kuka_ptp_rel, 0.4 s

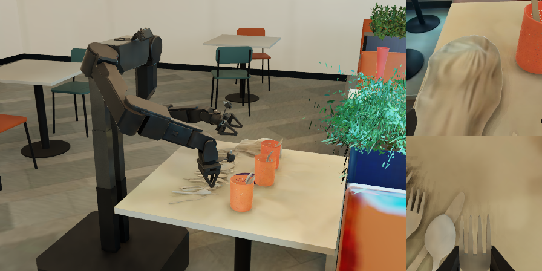R joints -64 40 96 -79 -75 -5 59, 476 -227 60, 8 5 -100, 63 -78 1, 23. L joints -4 -6 2 104 4 1 -32, 440 251 117, 92 5 -38, 4 -100 -2, 99. Camera 1003 -1722 833, -33 88 -34, 94 35 0

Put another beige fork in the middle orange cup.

R: PTP_REL {A1 0.03, A2 -0.32, A3 -0.20, A4 -0.09, A5 -0.06, A6 -0.60, A7 0.19}
R: GRIP(16.8)
